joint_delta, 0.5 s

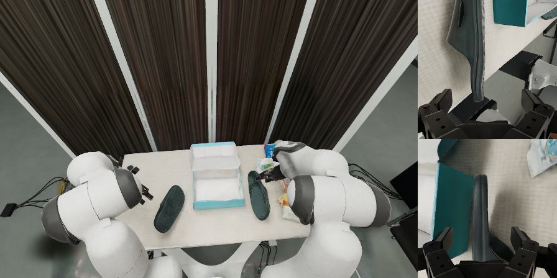R joints -5 15 -6 -133 53 131 -108, 502 -241 115, 8 58 -81, 21 -80 -56, 71. L joints 17 14 15 -128 -26 93 15, 348 359 168, -34 -69 -64, -6 -67 74, 85. Camera -57 22 1117, 65 3 -76, 3 -100 -2

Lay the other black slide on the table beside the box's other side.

R472416465513404402566514 L500500500500500500500501
